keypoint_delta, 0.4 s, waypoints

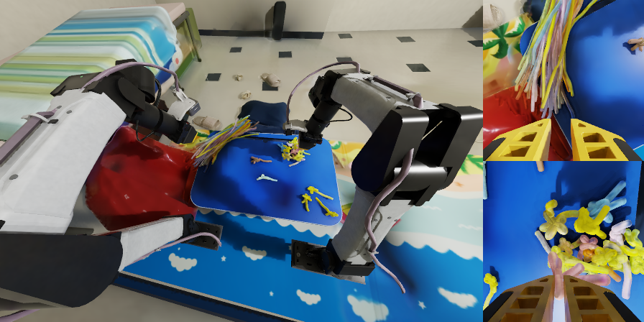R 198 471 296, -21 97 -16, 20 20 96, 5. L -203 352 288, 25 91 34, 82 0 -58, 15. Camera 562, -8 89 45, 100 8 0

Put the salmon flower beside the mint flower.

R377504440482500530497499513 L500500500504499498497499503
